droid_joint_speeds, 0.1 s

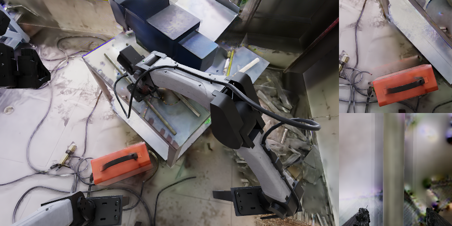R joints 45 145 124 -49 3 8, 407 120 21, 28 21 -94, 59 -81 0, 40. L joints 12 76 99 -84 5 10, 274 323 314, 48 1 -88, 0 -100 -1, 94. Camera 48 44 591, 42 -5 -91, -6 -100 3

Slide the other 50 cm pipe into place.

[0.00, -0.04, -0.04, 0.03, -0.01, 0.00, 0.56, 0.00, 0.00, 0.00, 0.00, 0.00, 0.00, 0.00]
